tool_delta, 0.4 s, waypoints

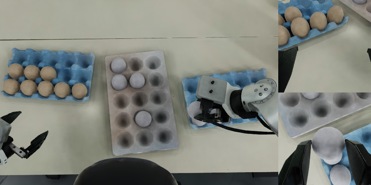R 142 605 185, -56 82 12, 28 5 96, 39. L -255 624 151, 49 47 73, 83 -1 -55, 81. Camera 725, 0 94 35, 100 0 0

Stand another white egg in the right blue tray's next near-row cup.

R414541447486503513488 L500500500500500500501
